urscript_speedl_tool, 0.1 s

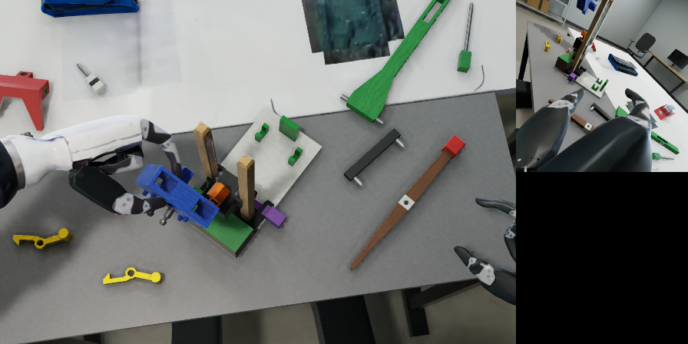R 258 842 167, -89 16 43, 30 -51 81, 56, tips 20 83 175, 23 156 191, 2 93 123, -16 98 125, -34 101 121. L -96 740 191, 74 52 -44, 53 -3 85, 25, tips 12 92 169, 14 138 180, 20 94 118, 37 92 111, 53 94 119. Camera 1018, 0 96 27, 100 0 0

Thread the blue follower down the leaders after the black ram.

speedl(in_tool([0.000, 0.000, 0.000, 0.00, 0.00, 0.00]), a=5) # right
rq_move(87) # right
set_thumb([0.000, 0.000, 0.000]) # right
set_index([0.000, 0.000, 0.000]) # right
set_middle([0.000, 0.000, 0.000]) # right
set_ring([0.000, 0.000, 0.000]) # right
set_little([0.000, 0.000, 0.000]) # right
speedl(in_tool([-0.176, 0.002, -0.002, 0.18, -0.61, 0.18]), a=5) # left
rq_move(255) # left
set_thumb([0.000, 0.000, 0.000]) # left
set_index([0.000, 0.000, 0.000]) # left
set_middle([0.000, 0.000, 0.000]) # left
set_ring([0.000, 0.000, 0.000]) # left
set_little([0.000, 0.000, 0.000]) # left
